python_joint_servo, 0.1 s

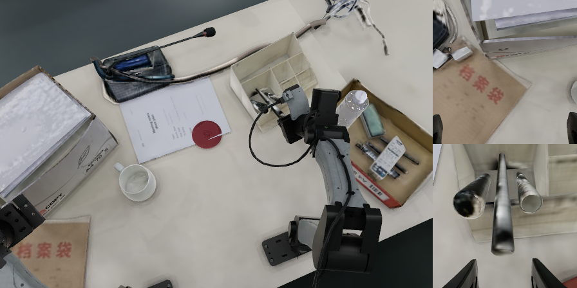R joints -25 75 45 -28 -19 -26, 309 -315 114, 59 8 -81, 12 -99 -2, 42. L joints 32 78 97 -85 6 12, 242 365 307, 41 13 -90, 33 -94 1, 94. Camera 8 9 1082, 30 -11 -95, -36 -93 0
right.servo_j([-0.441, 1.308, 0.781, -0.492, -0.335, -0.459])
right.gripper.move(0.042)
left.servo_j([0.565, 1.359, 1.696, -1.478, 0.102, 0.207])
left.gripper.move(0.094)

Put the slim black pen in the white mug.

right.servo_j([-0.437, 1.306, 0.795, -0.491, -0.340, -0.459])
left.gripper.move(0.096)
